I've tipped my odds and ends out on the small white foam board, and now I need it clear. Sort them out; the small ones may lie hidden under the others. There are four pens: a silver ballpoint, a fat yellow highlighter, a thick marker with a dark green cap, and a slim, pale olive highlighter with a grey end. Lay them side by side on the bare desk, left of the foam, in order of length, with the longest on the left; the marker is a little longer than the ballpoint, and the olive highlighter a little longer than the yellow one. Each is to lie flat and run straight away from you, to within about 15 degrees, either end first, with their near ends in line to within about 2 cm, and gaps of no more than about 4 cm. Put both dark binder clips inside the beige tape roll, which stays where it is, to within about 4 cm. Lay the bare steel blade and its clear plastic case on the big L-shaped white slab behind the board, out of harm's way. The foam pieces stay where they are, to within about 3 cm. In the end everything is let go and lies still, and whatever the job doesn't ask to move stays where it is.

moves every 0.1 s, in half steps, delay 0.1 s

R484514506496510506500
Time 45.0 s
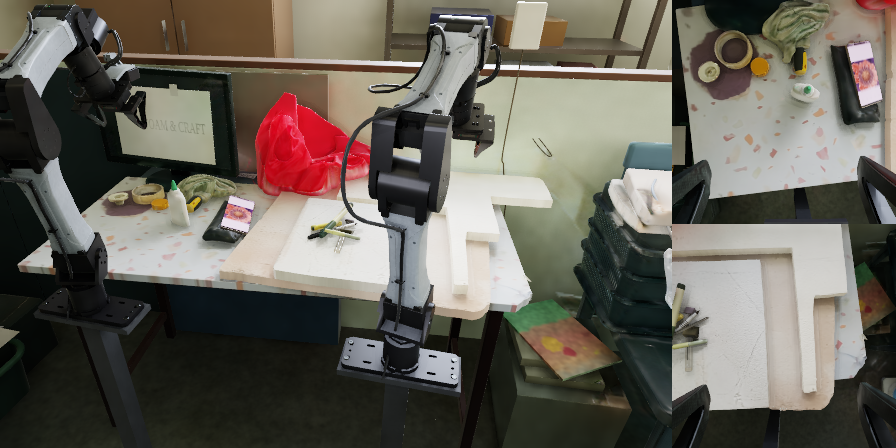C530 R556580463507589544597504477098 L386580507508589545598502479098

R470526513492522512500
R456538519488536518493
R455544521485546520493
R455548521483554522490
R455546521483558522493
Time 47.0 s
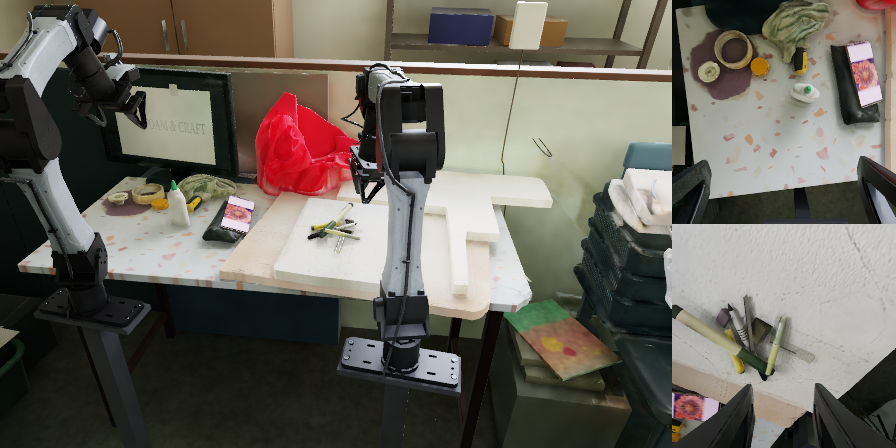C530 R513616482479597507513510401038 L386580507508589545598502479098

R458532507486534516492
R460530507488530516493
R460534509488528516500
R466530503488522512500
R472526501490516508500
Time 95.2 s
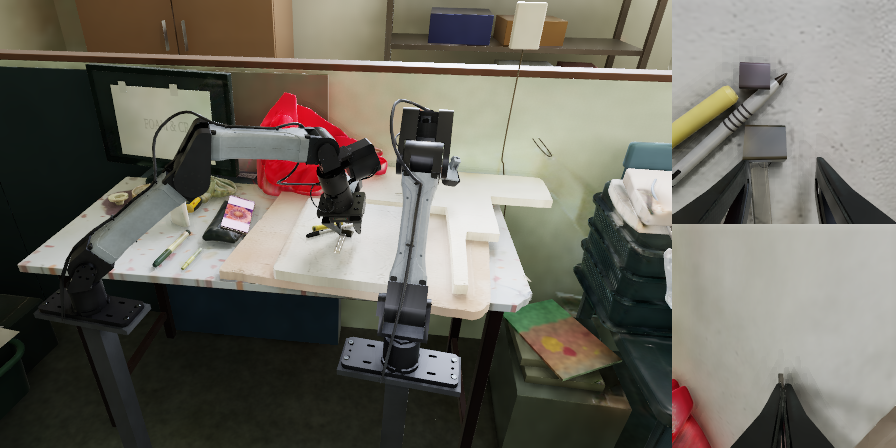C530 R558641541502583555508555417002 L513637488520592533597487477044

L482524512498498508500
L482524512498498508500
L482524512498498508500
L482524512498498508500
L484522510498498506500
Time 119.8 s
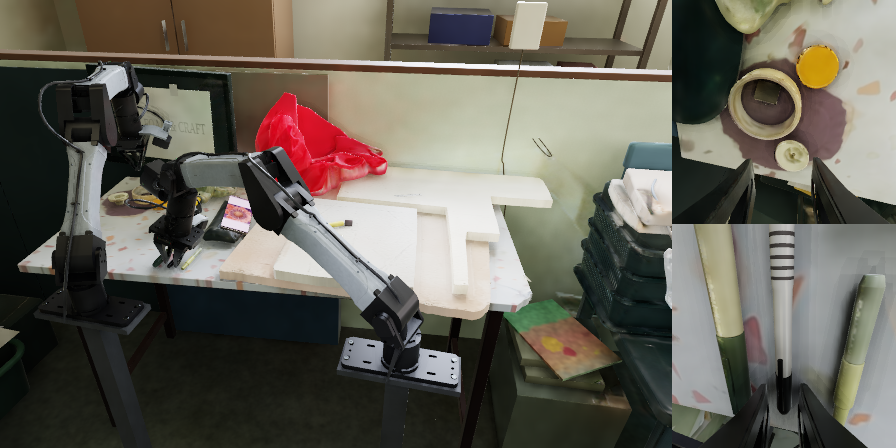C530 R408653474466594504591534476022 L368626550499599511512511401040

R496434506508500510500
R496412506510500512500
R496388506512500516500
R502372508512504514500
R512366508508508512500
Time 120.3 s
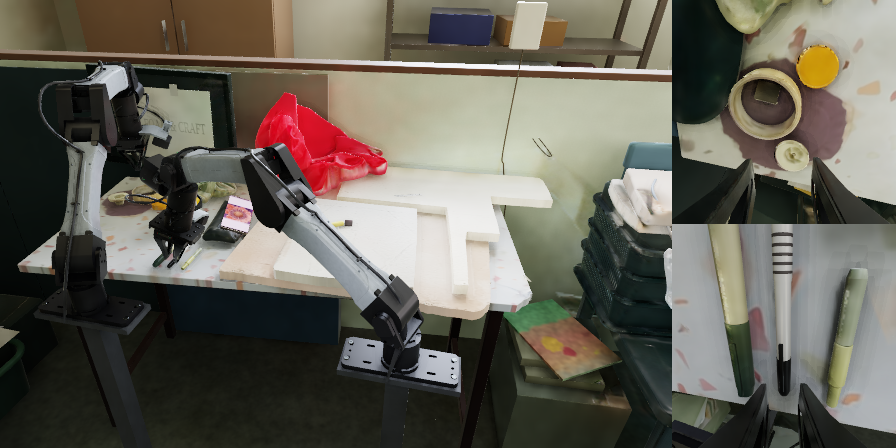C530 R409646473466594505591534476022 L368626550499599511512511401040

R526376517506516510500
R537380527508524510500
R553390533506528508500
R569404542506532506500
R583432546502534502500
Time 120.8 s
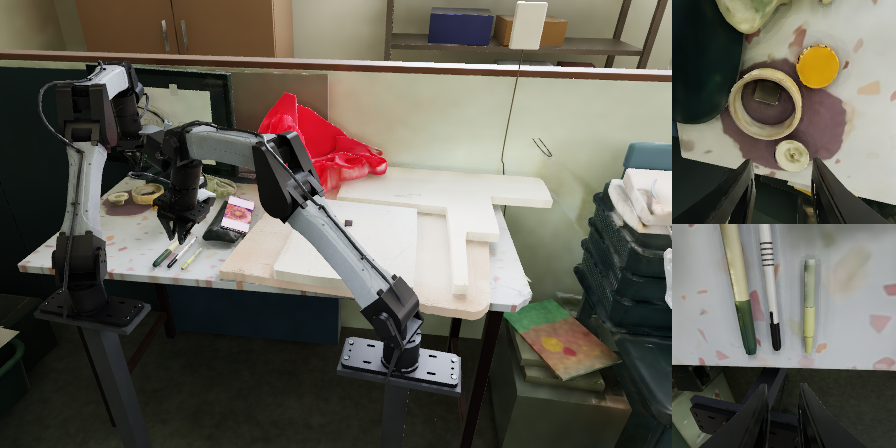C530 R417632473468595506588532466022 L368626550499599511512511401040

R589454542500534500500
R589464538500534498500
R585462538500534500500
R581456540502532500500
R581456540504532500500
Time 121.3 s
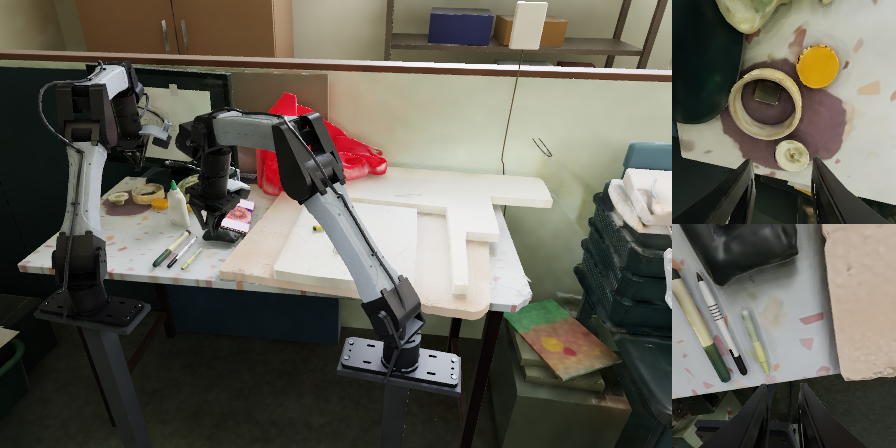C530 R434631478475597506582524448022 L368626550499599511512511401040

R585458538504532500505
R589462534502532498500
R589462534502532498500
R589464534502532498500
R589464532500532496500
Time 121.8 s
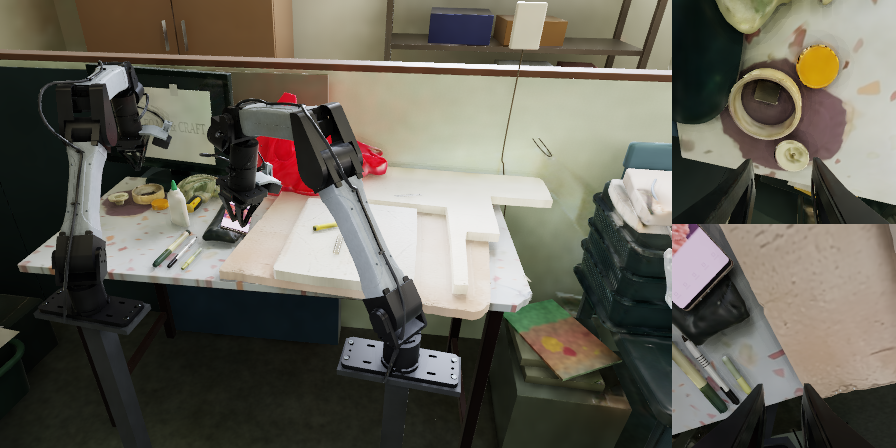C530 R450630484480598506572519433027 L368626550499599511512511401040

R589466532500532496500
R587466534502532496500
R589466532502530496500
R589466530504530496500
R589468530504530496500
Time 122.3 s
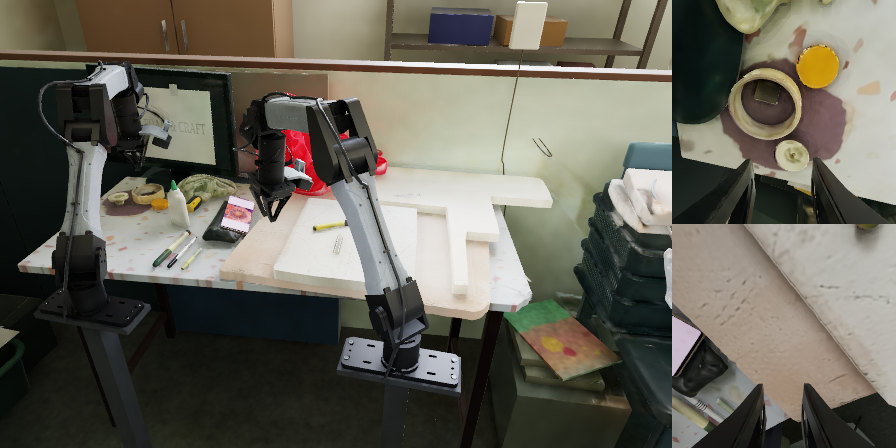C530 R467630489487599504559511420027 L368626550499599511512511401040

R589468530502530494500
R591470530502530494500
R589470532504530494500
R585470534504530494500
R561470528506522496500
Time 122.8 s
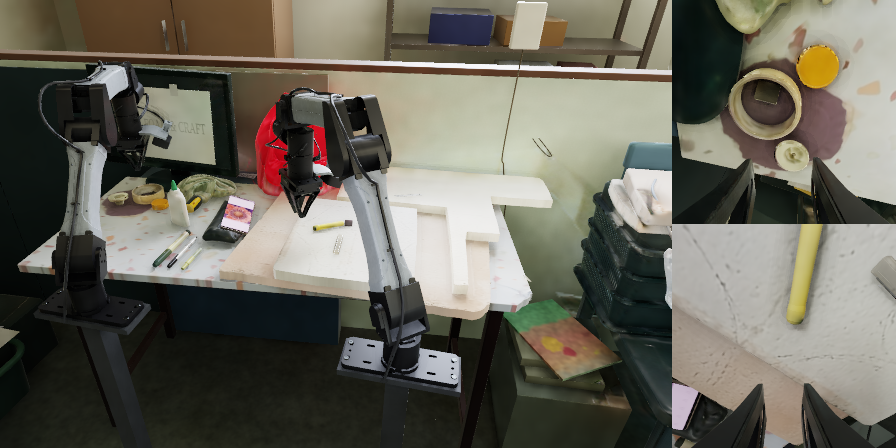C530 R484629492493600499543502410027 L368626550499599511512511401040

R551474529508518498500
R543476529510516498500
R545478529510516498500
R543480527508514498500
R533488523508510498500
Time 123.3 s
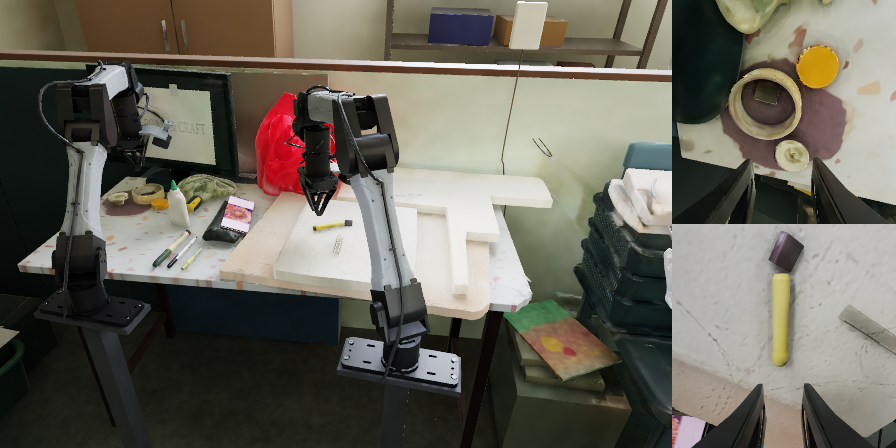C530 R492629494495600499535500406027 L368626550499599511512511401040

R523492521508508498500
R518498518508506498500
R518504514508506498500
R520510513506506498500
R520510509504504498500
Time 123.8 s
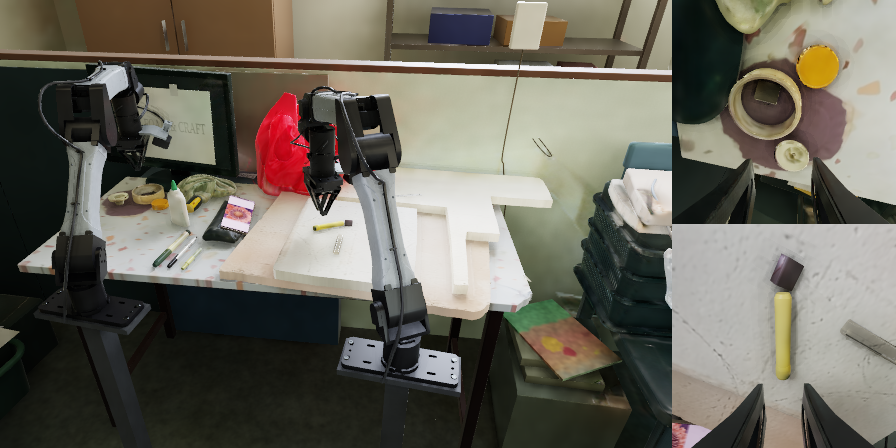C530 R494631495495600499534501406027 L368626550499599511512511401040

R518500510506504498500
R516496510506504498500
R516492510506504498500
R516492510506504498500
R516492510506504498500
R516492510506504498500
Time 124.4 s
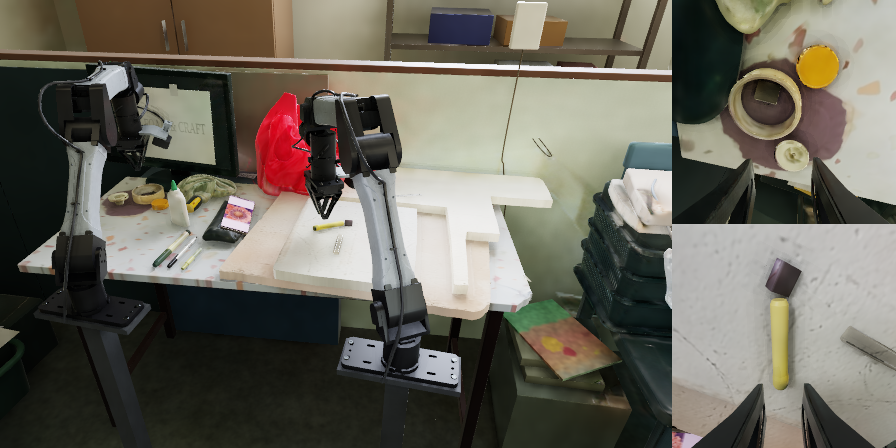C530 R495633496496600499533501406027 L368626550499599511512511401040

R512490508506504500500
R508490506
R502488502
R500486502
R500488502
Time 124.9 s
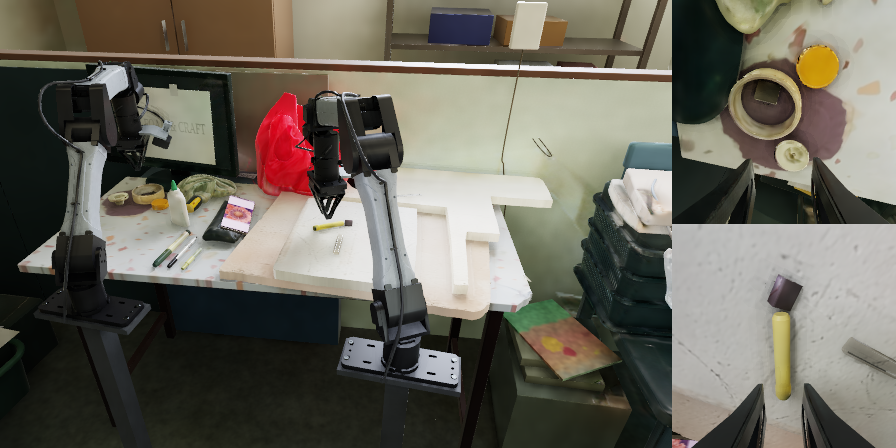C530 R496632496496600501532502405027 L368626550499599511512511401040

R500492502
R500498500
hold
hold
hold
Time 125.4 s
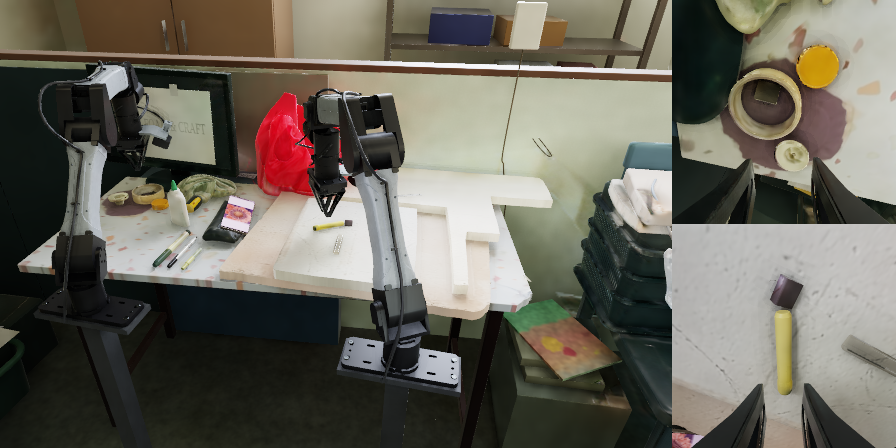C530 R496632497496600502532503405027 L368626550499599511512511401040

hold
R500512498498500500500
R500524494
R500532494
R500532494
R500528496
R500524496
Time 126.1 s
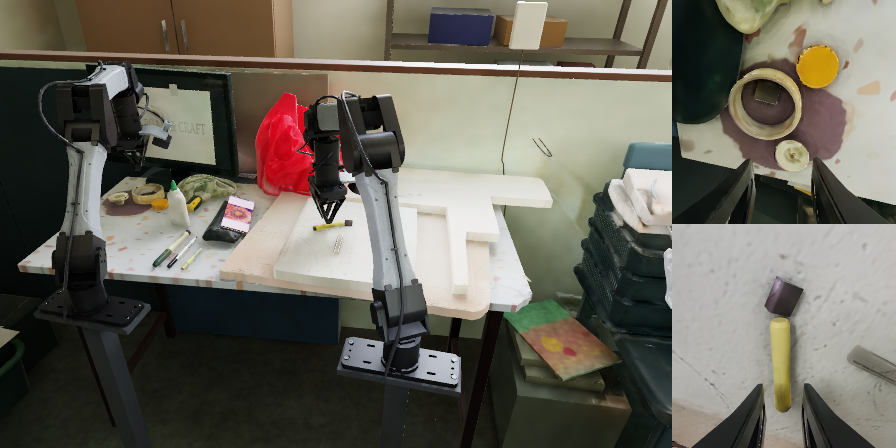C530 R496638496496600502532503405027 L368626550499599511512511401040

R500516496
R500514498
R498516500
R498514498
R500514498
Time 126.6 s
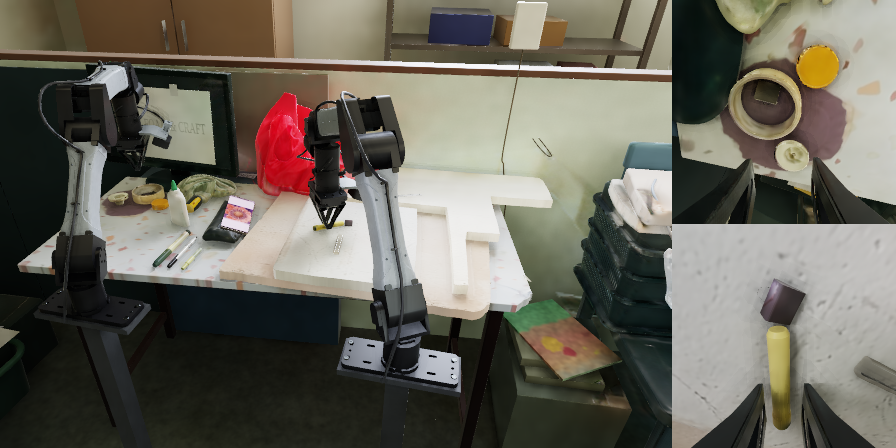C530 R496640496496600502532503405027 L368626550499599511512511401040

R500516498
R498516500
R498514502
R498512502
R498512500
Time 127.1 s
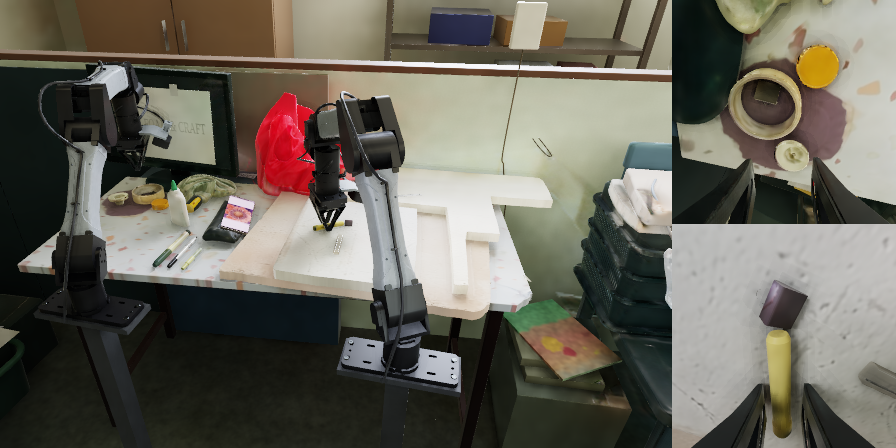C530 R496641496496600503532504405027 L368626550499599511512511401040

R498512500
R498512500
R498512500
R498512500
R498512500
R500510500
R500510500
R498510500
R498508500
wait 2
R498502500500500500482
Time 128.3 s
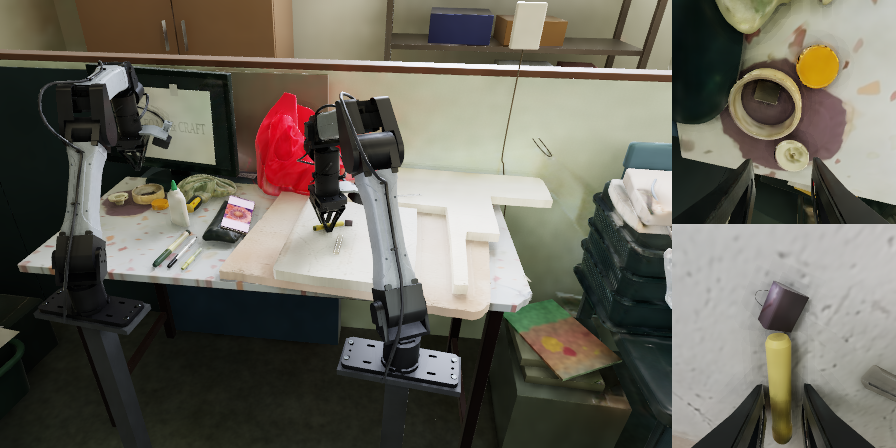C530 R496642496496600502532503405027 L368626550499599511512511401040

R498502500500500500482
R500502500500500500492
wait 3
R496480508504500500505
R494456516508500502500
R494436518508500502500
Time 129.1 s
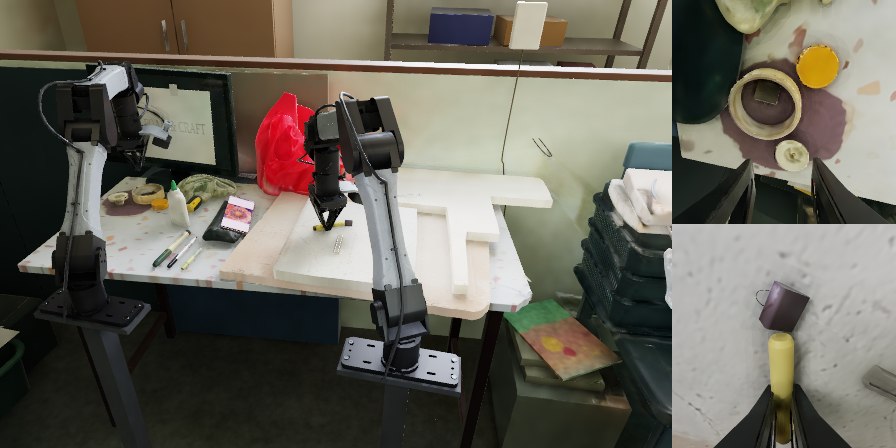C530 R496641497496600502532503405013 L368626550499599511512511401040

R496418514508500502500
R496438510506500502500
R496460508506500502500
R498476502
R500480500
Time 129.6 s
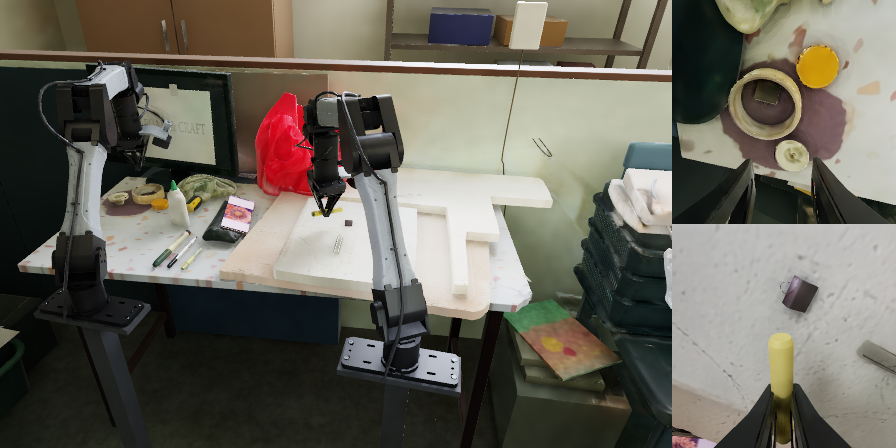C530 R495633498495600504531505405013 L368626550499599511512511401040

R500480500
R498482502
R498484502
R498486502
R500488500
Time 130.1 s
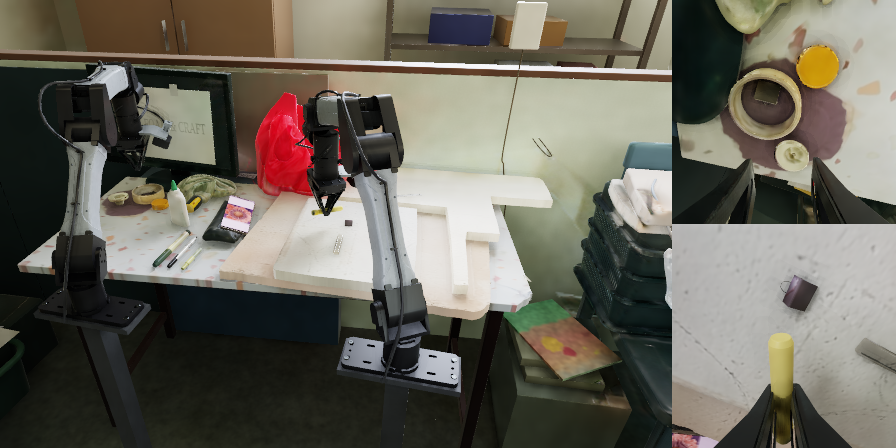C530 R495633499495600504531505405013 L368626550499599511512511401040

R500488502
R500490500
R500490500
R500492500
R500492500
R500492500
R500496500
hold
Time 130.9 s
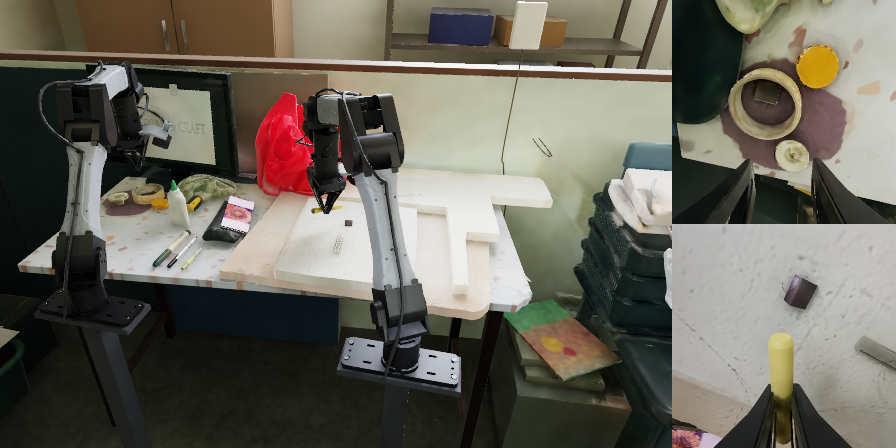C530 R495631499495600505531507405013 L368626550499599511512511401040

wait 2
R478502491500492500500
R458502485500486500500
R439502476500478500500
R419504470500470502500
R415504468502468502500
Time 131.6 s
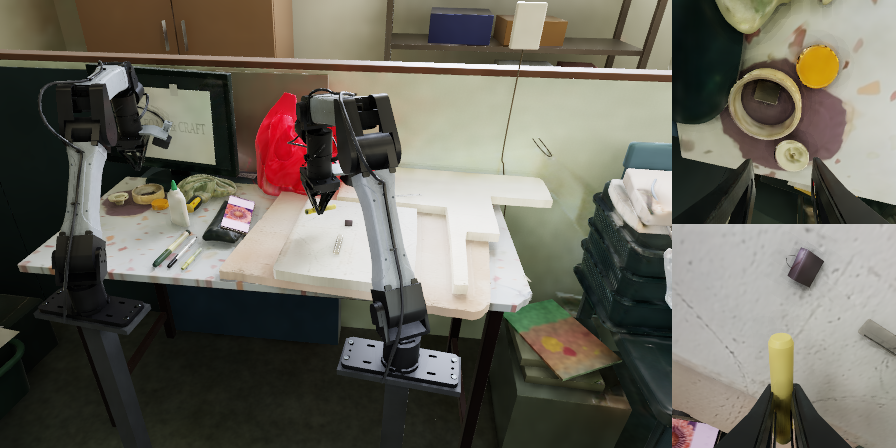C530 R486631495494600505541507409013 L368626550499599511512511401040

R417504470502468502500
R417504472502466502500
R415504472502466502500
R413506474502466502500
R413514474500466502500
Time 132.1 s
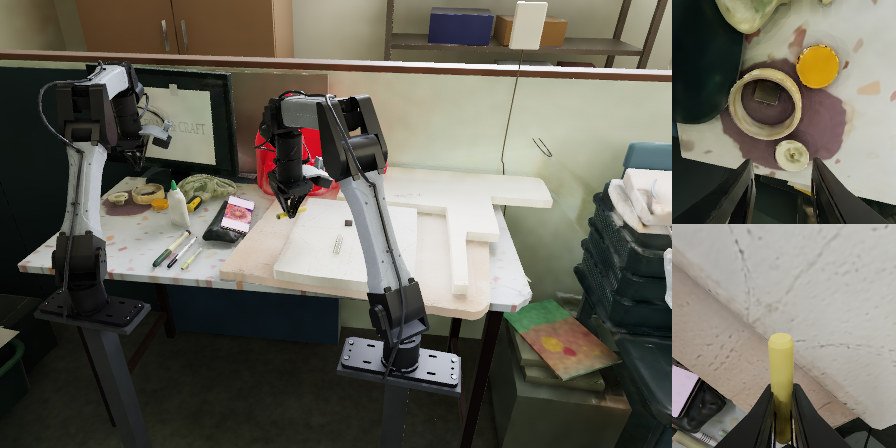C530 R471629490492599507557510418013 L368626550499599511512511401040

R415522472496466500500
R417534470494466498500
R417542468492464496500
R417542468492464496500
R415540468494464496500
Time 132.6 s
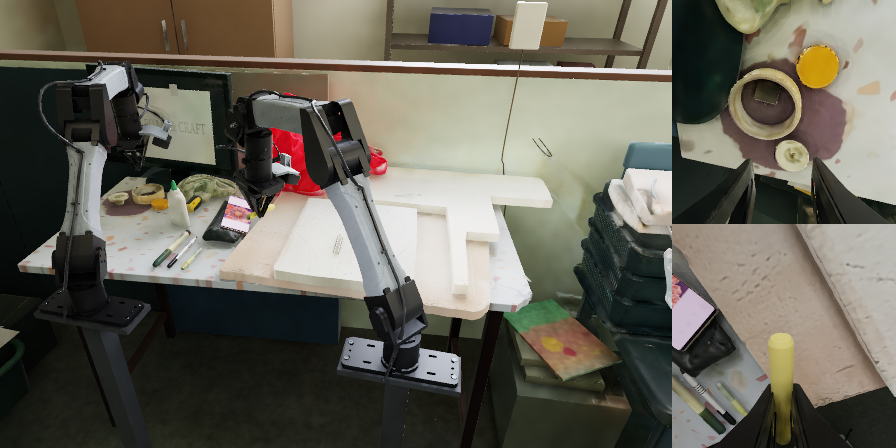C530 R454627485487599508572515432013 L368626550499599511512511401040

R415540468494464496500
R415542466494464496500
R415544468496464496500
R419552468498464498500
R419558468498464498500
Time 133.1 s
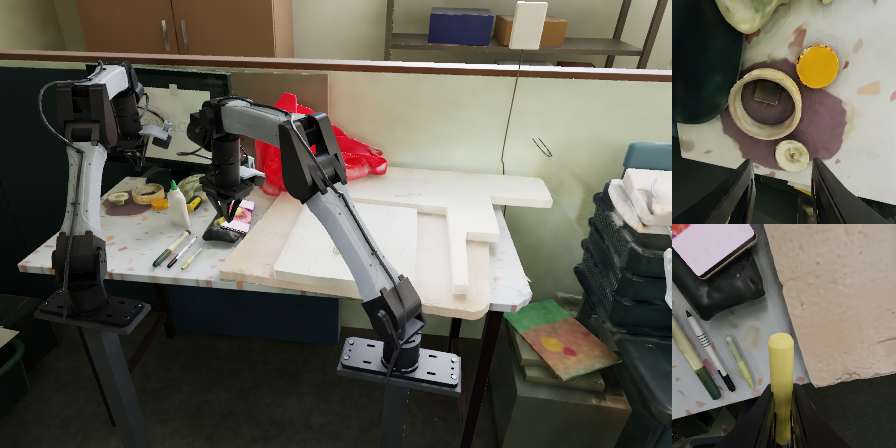C530 R438628480484599507585517450013 L368626550499599511512511401040

R429576470496464496500
R437592474496466494500
R460584481494474494500
R476586487494476492500
R484582494494478492500
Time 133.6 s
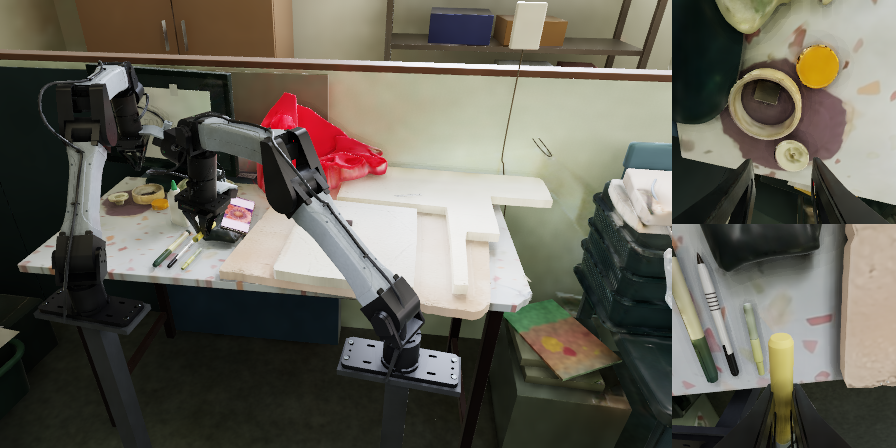C530 R427634477482598505592519465013 L368626550499599511512511401040

R490592490492480490500
R496596486490482488500
R500594482488486488500
R502588482488490488500
R502586482490492488500
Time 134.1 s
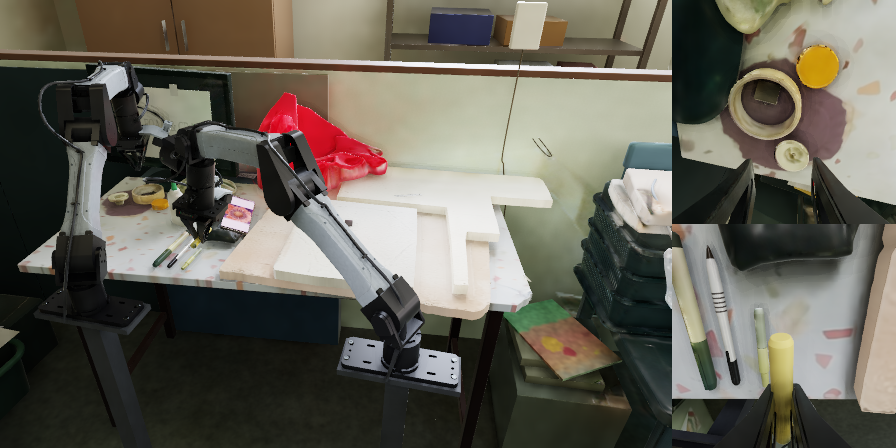C530 R425639478480598505594520472013 L368626550499599511512511401040

R504586482490492488500
R507586480490494486500
R507584480490494488500
R505582480490494488500
R509576478488494486500
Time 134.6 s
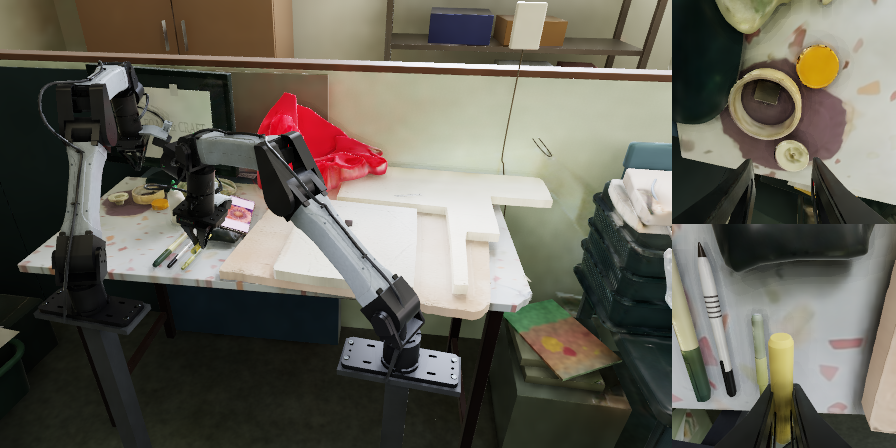C530 R425644478481598505594520472013 L368626550499599511512511401040

R507566480490494488500
R505564480490494488500
R505562480490494488500
R505562480490494490500
R504552484492496490500
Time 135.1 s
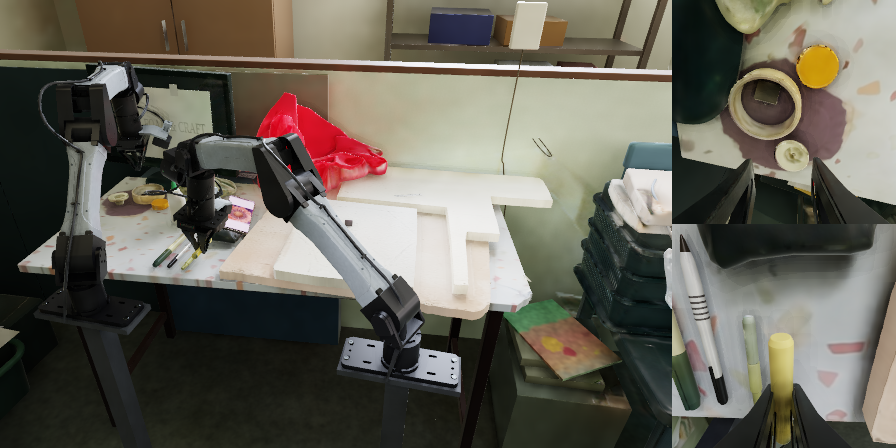C530 R425650477484599502595516473013 L368626550499599511512511401040

R504530490494496494500
R502512496
hold
hold
hold
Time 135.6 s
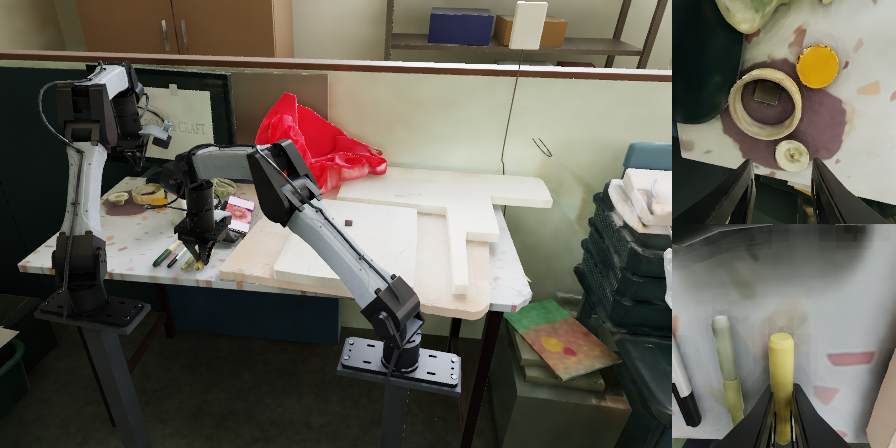C530 R425653476486599500596514475013 L368626550499599511512511401040

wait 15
R500500500
R500500502500502500514
R502500500500502500514
R500500500500500500509
hold
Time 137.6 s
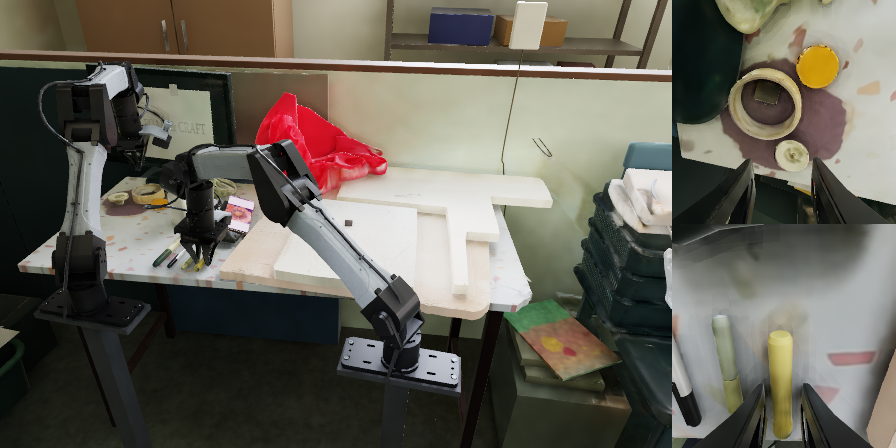C530 R425653476486599500596514475026 L368626550499599511512511401040

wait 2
R500488502502500502500
R498476502504500504500
R498456502506500506500
R498436502508500508500
R498412502510500512500
R496390504512500516500
R504380502512500514500
R512382502508500510500
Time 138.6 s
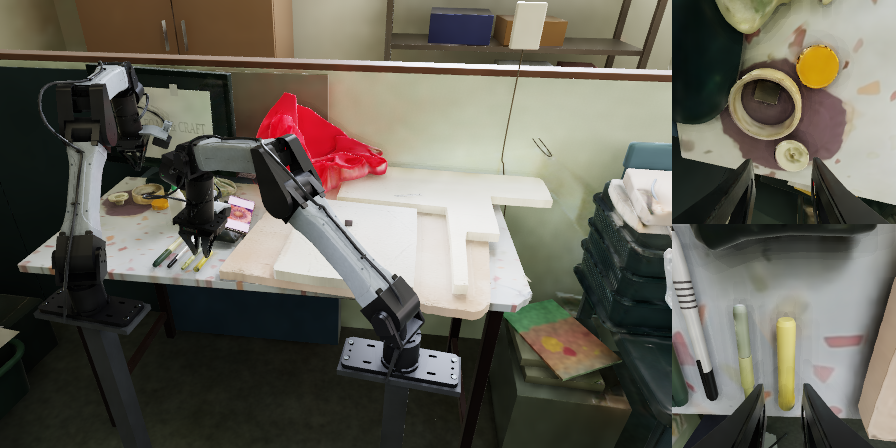C530 R426642475484599502595516475026 L368626550499599511512511401040

R528392505508500508500
R538400509508498508500
R562416510506498504500
R582438510
R590462508502496498500
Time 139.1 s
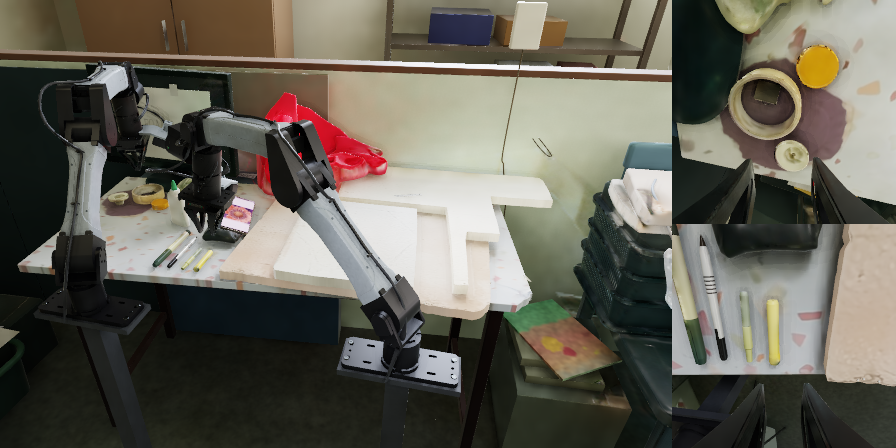C530 R435630475484599502595517475026 L368626550499599511512511401040

R588472506
R584476506502494498500
R586476504502494498500
R584476504504494500500
R586476506504494500500
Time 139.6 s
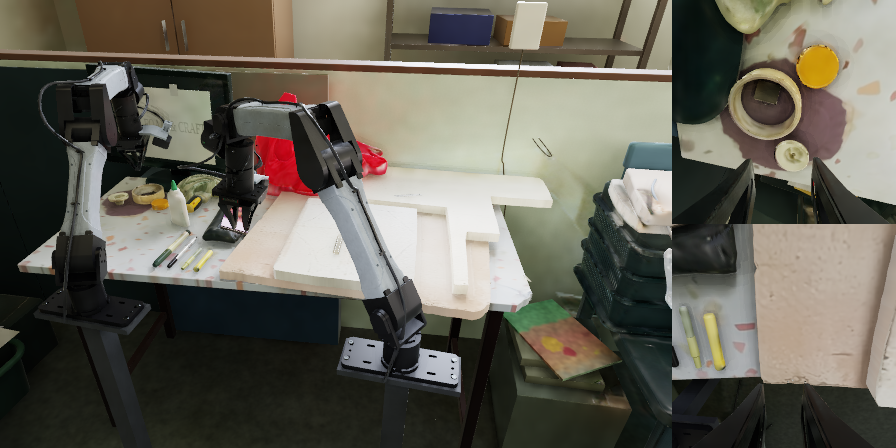C530 R455629475488599500596511476026 L368626550499599511512511401040

R586476504504494498500
R586478506504494498500
R586482506504492498500
R588484506504492498500
R588484506504492498500
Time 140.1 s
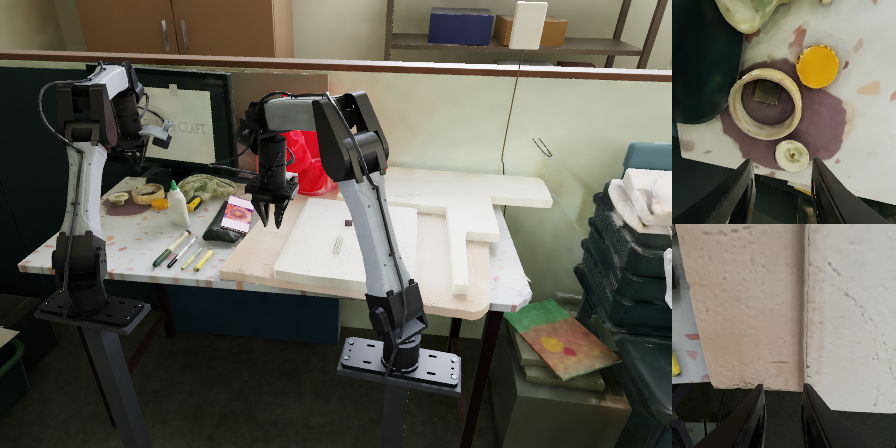C530 R472628476491600498597508476026 L368626550499599511512511401040

R588482504504492496500
R586484504504492496500
R588486504504492496500
R592488502504492494505
R590488502504492492505
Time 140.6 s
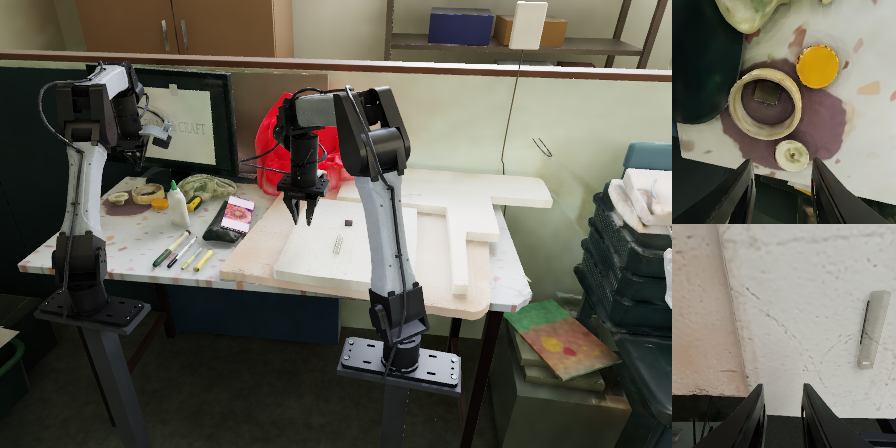C530 R489627478492600496597507478030 L368626550499599511512511401040

R564488500504492494500
R556492499504492494500
R552496497504494494500
R556498497504496494500
R550496497504496494500
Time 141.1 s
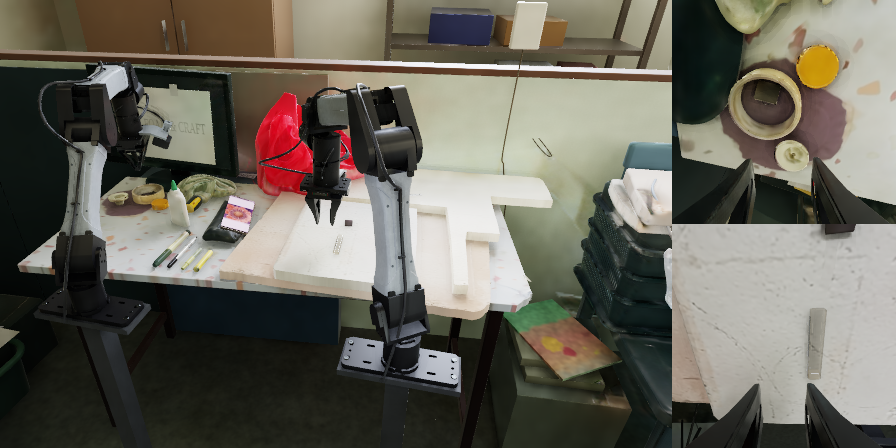C530 R499628478495600495598504479031 L368626550499599511512511401040

R536500499506496496500
R524504499506496498500
R518508498506498498500
R518508498506498498500
R518506498
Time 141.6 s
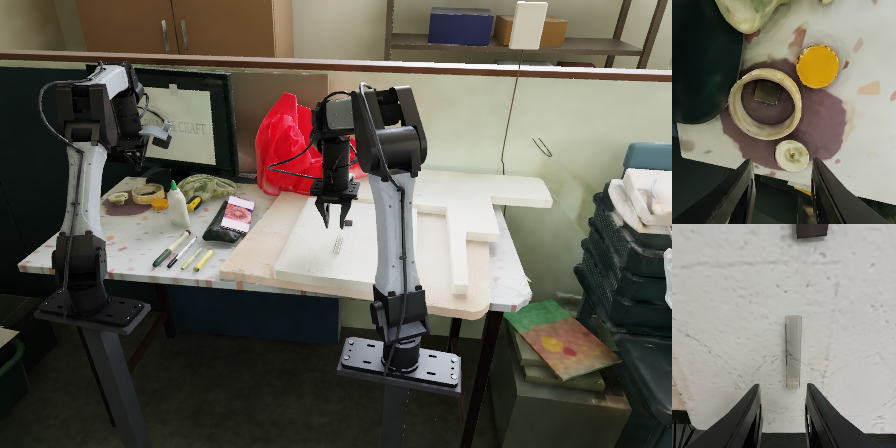C530 R502631478495600495598504481031 L368626550499599511512511401040

R518506498
R516500498506500498500
R514496498
R512492500506500498500
R510490500506500498500
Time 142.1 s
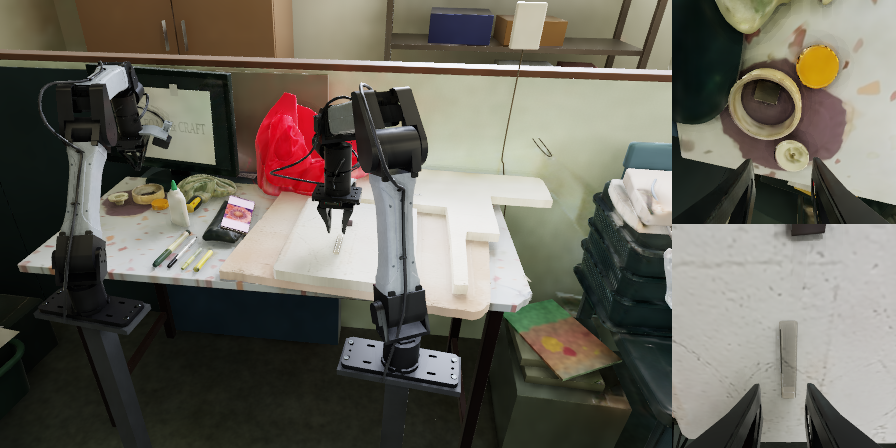C530 R502633478495600495598504481031 L368626550499599511512511401040

R510490500506500498500
R512490500506500498500
R510492500
R506494500
R504500500
R502502500
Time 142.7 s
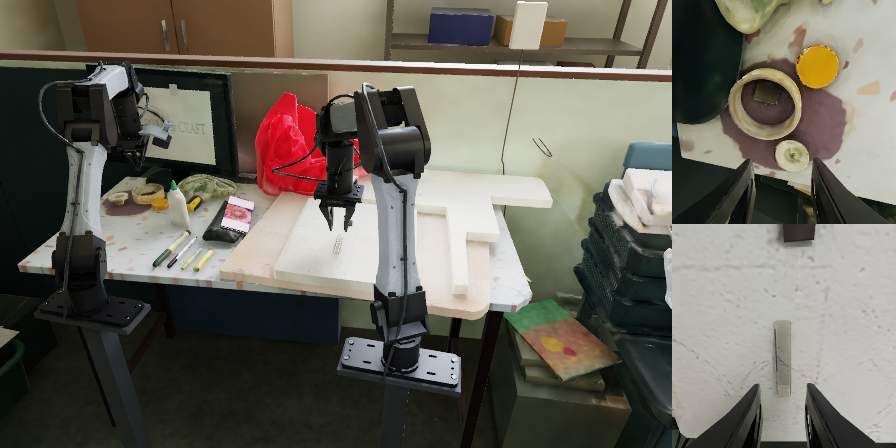C530 R504631478496600498598504481031 L368626550499599511512511401040

R500500498
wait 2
R500512496
R500524494496500498500
R500530492
R498532496
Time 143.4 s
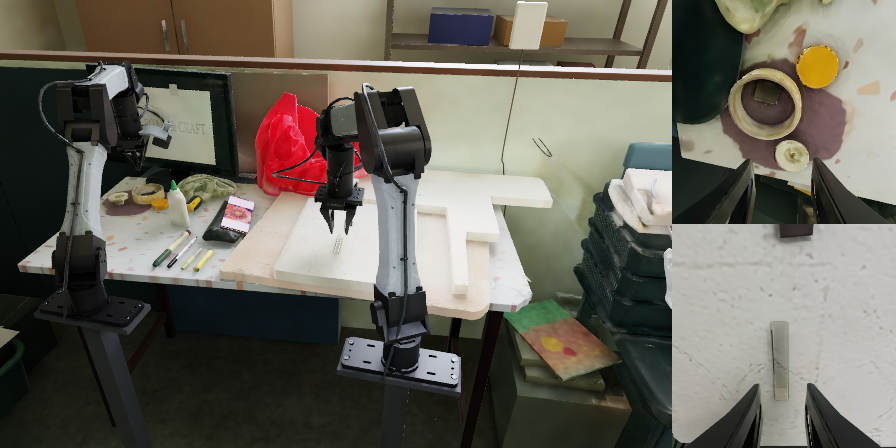C530 R504634477496600498598504482031 L368626550499599511512511401040

R498536496
R498536496
R498528496
R496528494
R496530496
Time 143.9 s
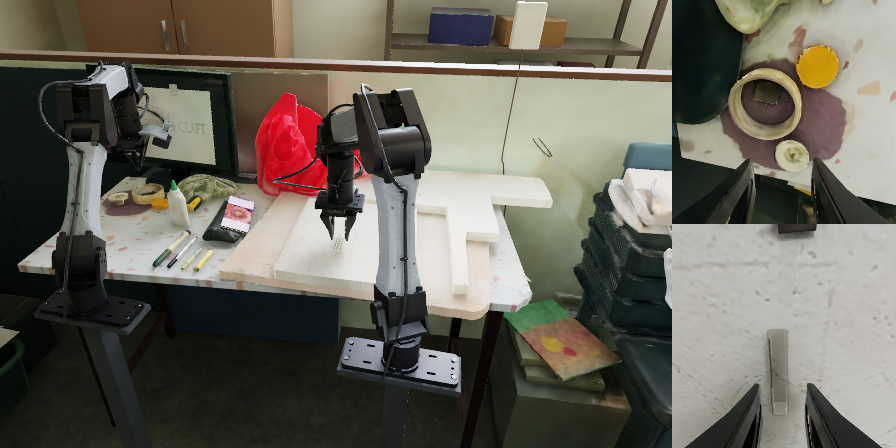C530 R504637478496600499598504482031 L368626550499599511512511401040

R496528494
R498528494494500498500
R498530496494500498500
R496530496
R496528498494500500500
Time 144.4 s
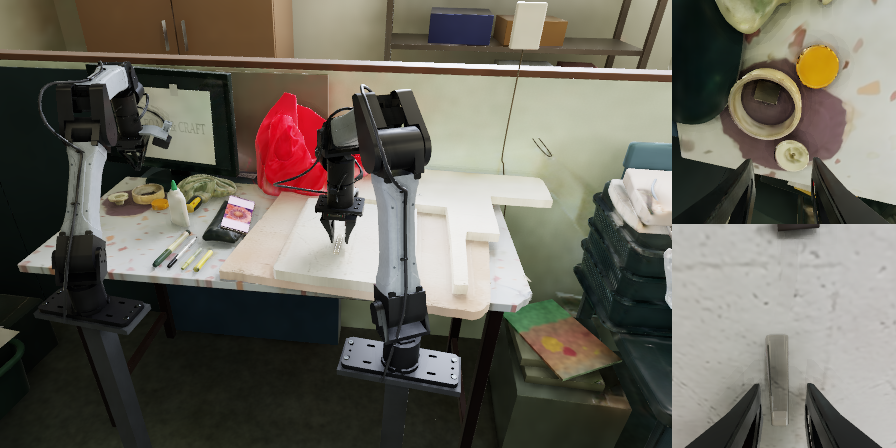C530 R504639478496600500598504482031 L368626550499599511512511401040

R496526498494500498500
R496524494492498498500
R496522494492498498500
R496522496492500498500
R496522496492500498500
